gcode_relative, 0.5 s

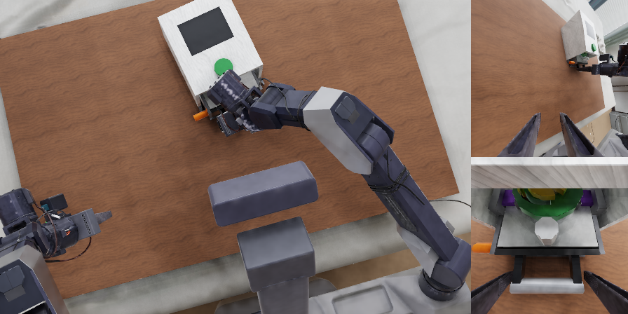R 412 -57 71, 27 5 -96, 17 -99 0, 93. L 265 274 189, 18 -60 -78, -2 -80 60, 26. Camera 136 39 1342, 15 -4 -99, -28 -96 0

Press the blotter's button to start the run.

T1 G91 G1 X-1.0 Y0.2 Z44.0 A2.6 B-1.8 C-0.9 S90.5
T2 G91 G1 X0.0 Y0.0 Z0.0 A0.0 B0.0 C0.0 S26.4
